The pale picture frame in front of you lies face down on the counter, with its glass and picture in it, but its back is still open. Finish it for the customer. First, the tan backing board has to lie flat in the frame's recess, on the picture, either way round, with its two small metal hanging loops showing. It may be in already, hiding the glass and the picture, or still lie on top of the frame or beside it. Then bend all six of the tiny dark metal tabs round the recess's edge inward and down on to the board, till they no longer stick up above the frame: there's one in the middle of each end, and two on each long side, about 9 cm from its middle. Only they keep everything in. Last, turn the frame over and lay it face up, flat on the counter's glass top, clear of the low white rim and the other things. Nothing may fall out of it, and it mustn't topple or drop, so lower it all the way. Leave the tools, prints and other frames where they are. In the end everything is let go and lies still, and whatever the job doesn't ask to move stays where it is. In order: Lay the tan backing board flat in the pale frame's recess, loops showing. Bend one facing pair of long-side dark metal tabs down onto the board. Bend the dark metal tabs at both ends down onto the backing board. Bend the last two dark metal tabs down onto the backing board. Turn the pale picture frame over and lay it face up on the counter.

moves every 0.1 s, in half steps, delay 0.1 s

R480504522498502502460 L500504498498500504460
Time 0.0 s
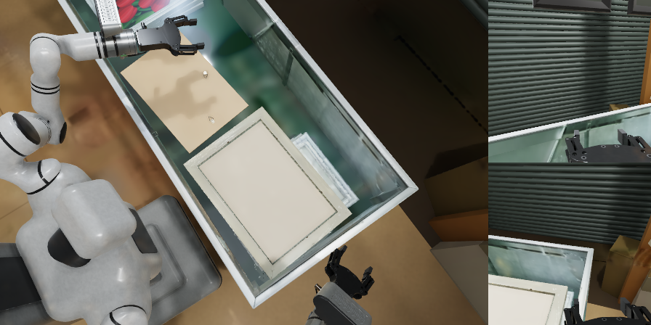C577 R563698244553560560575500434062e500693172 L477695376593525528528501404062e381712323

R461508545496502504460 L502508494499502508460
R450506558494500504460 L503508492499502510460
R467502539496500502470 L502504496499502508470
R467500541494500500482 L502504496501502508482
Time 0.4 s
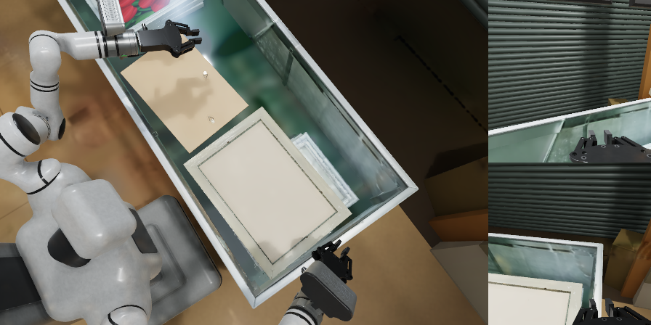C577 R555700251552563558574501432010e504692177 L477696375591530527528500404011e380711325

R461506547494504504500 L502506494499502508500
R452502558494500502500 L503508492499502510500
R469502538 L504504496499502508500
R467502541496498502500 L504504496500502506500
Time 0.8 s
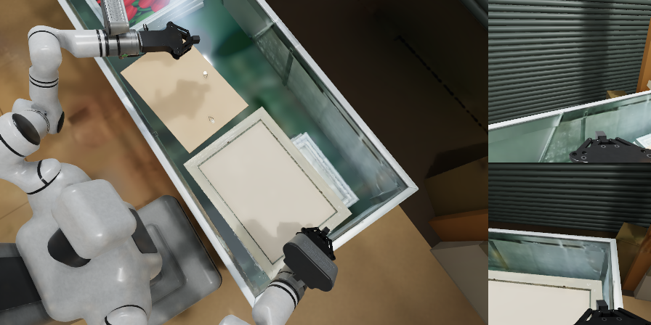C577 R548701260551567554572501430000e510689186 L478698374590536525527501404000e380709329

R457506547494502506500e534462552 L502506494499502508500
R450502560494500502500e537452561 L501508492497502510500
R471498538 L502504496501502508500
R471498538496500500500 L502504496501502508500
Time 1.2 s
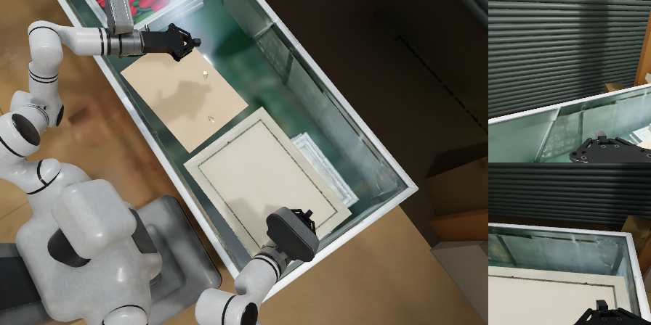C577 R539703271550570551571501430000e516681199 L478700373587542524526501403000e381707333

R459506547494504506500e519456565 L502506494499502508500
R450504560494502504500e517448573 L504506494499502510500
R469498540 L502506496499500508500
R467498541496500502500 L502504496500502506500
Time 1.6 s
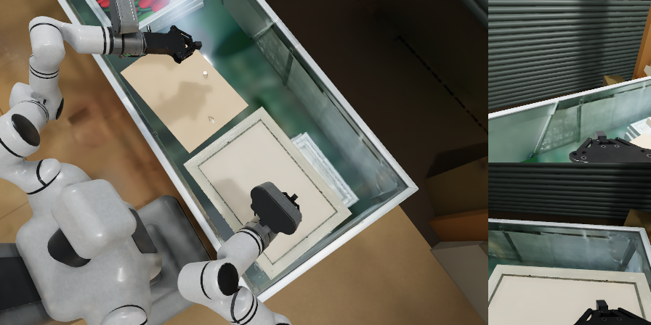C577 R531704279549573547569501428000e519675210 L478701372585548522525501403000e381704336

R459506547494502506500e499462564 L502508494499502508500
R450506558496500504500e495454569 L502508494497502510500
R467502539496500502500 L502504498499502508500
R465502541496500502500 L502504498499502508500
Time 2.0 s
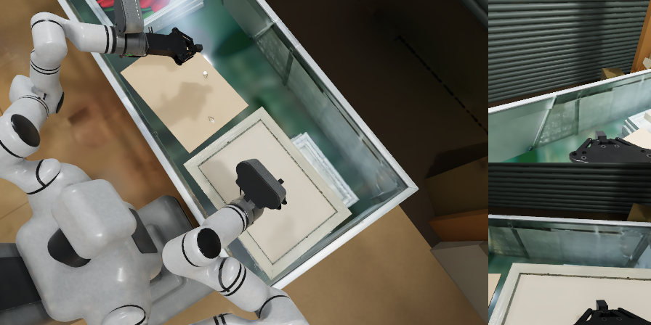C577 R524705288547576544567501426000e518668222 L478703371582553521524501403000e383702340

R457508547494502504500 L502508494499502508500
R448508558494502506500e477456564 L504508494499502510500
R463504539e489452537 L502506496499500508500
R467498541496500502500 L502504498500500506500
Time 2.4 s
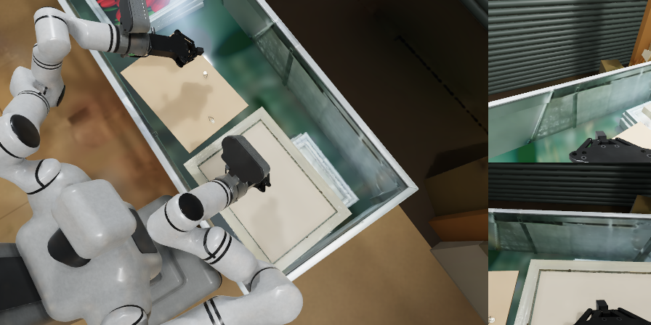C577 R514707298545580541566501425000e513663235 L479705370579559519523501403000e384699343

R461504547494502504500 L502508494499502508500
R448508556496502506500 L503508492497502510500
R463506539e473472536 L502504496499502508500
R463510539496500502500e472472534 L502506496500502506500
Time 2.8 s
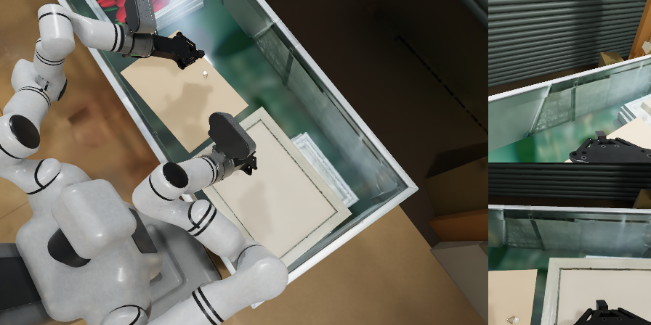C577 R507709307543582538565501424000e507658244 L479706369575564517522501402000e387696346

R461510547496502502500 L502510496499500508500
R450512556496502504500 L502512494497502510500
R463510539 L502506496498502506500
R463512537498500502500 L502508494498500506500
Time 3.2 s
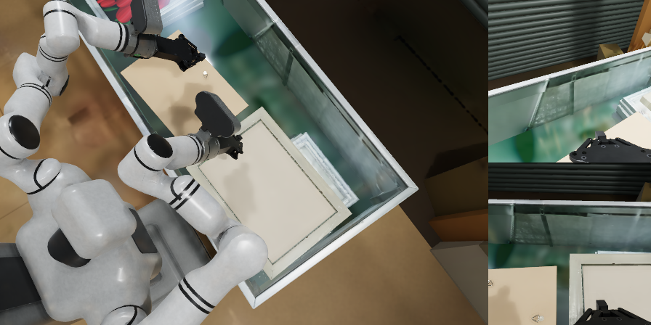C577 R500710315542584535563501422000e500655251 L479709368572568516521501402000e388694348

R459518545496500502500 L501514492497500510500
R452520552 L504514494499502510500
R465516537498500502500 L504508498498502506500
R470514528 L502512496498502506500
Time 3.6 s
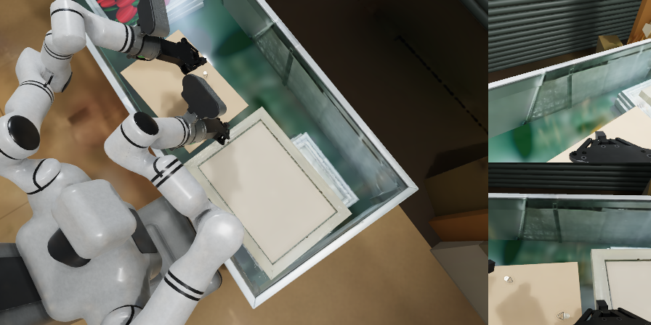C577 R492713324541585533563500422000e491655258 L480711366568572514520500402000e391693350

R472512528498502500500 L502516494
R472510528 L502514494498500504500
R478508522498500502500 L502510494
R483506517 L502508496498500504500
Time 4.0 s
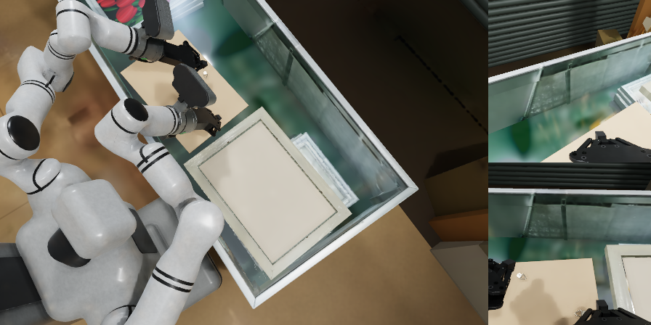C577 R487716330540586532562500422000e483654262 L480714365565575513520500402000e392692350

R485506513 L502508496
R487506511 L504506496
R487504511 L502506498
R489504511e482486505 L502506496498500502500
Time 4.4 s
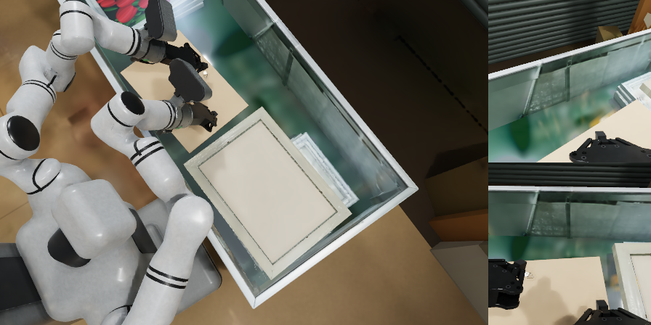C577 R485716332540586531562500421000e480654263 L480716365564576513520500402000e393692350

R489504511e482484505 L502506496
R495500508 L502504498
R498498504
hold
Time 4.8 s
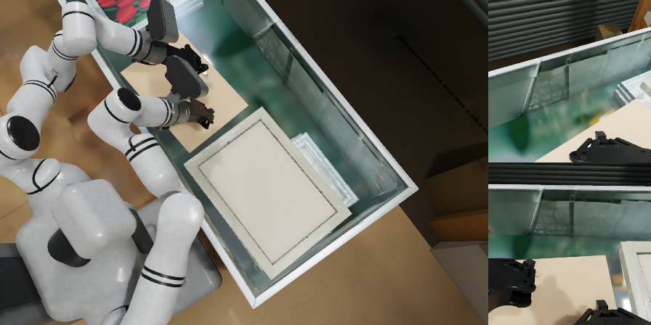C577 R483717334540586532562500422000e478652264 L480717364563576513520500402000e393693350

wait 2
R498512500498502502525 L502510498500502500525
R498522500498502502525 L500520500500502500525
R498526498500500500518 L498526500500500502518
R500522498 L500522500
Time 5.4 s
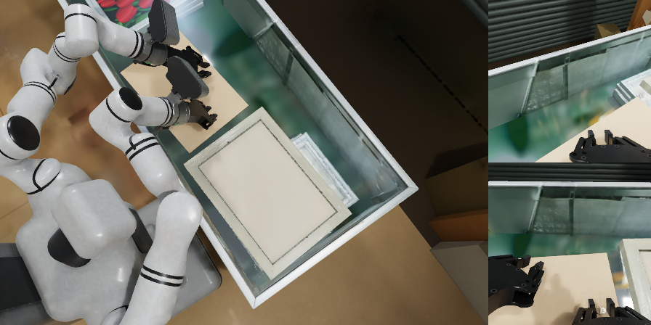C577 R483720334539587531561500421022e477653264 L480719364563576512519500402022e392694349

R498518500 L502516498
R500516500 L500514500
R500516500 L498516500
R500510500e500490500 L498510500
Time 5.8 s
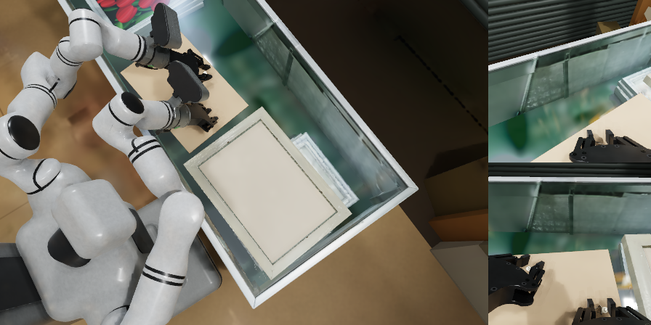C577 R483724334539587531562500421023e478655264 L480723364563577513519501402024e392696347

R498508500e500488500 L498508498
R500502502 L500508500
L500508500
R500504500 L500504500
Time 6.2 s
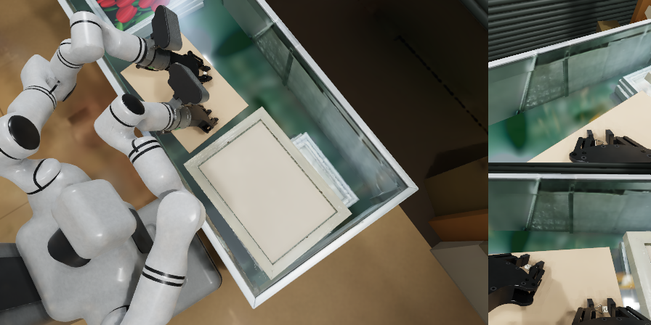C577 R483725334539587531562500421023e478654264 L480724364563577512519501402024e391697346

hold
hold
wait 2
R498502502 L496504498
R498504502 L494506496
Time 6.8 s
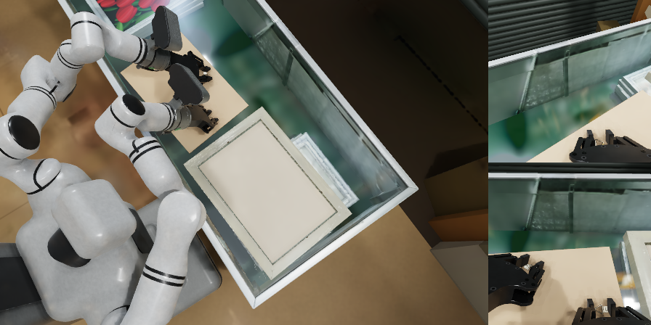C577 R483725334539587531562500421023e478655264 L480725364563577512519500402024e391697346

R498504500 L496504498
R498504500 L498504498
R498504500 L498504498
R498504498 L498504498
R498504498 L496504498
R498504498 L496504498
R498504498 L498504498
L498502500
L498502498
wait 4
R496502496498500502496 L496502498498500500496
R496502496 L494502498
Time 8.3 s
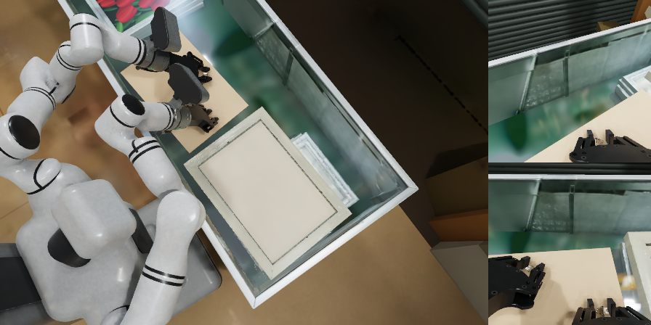C577 R483725334540586531562500421023e478655264 L480725364563576513519501402023e390698345

R496502496 L494502498
R494502498
R496502498
R496502498
R494502498
R496502498
R496502498
R496502498
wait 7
R498502498500500500479 L498502500500500500480
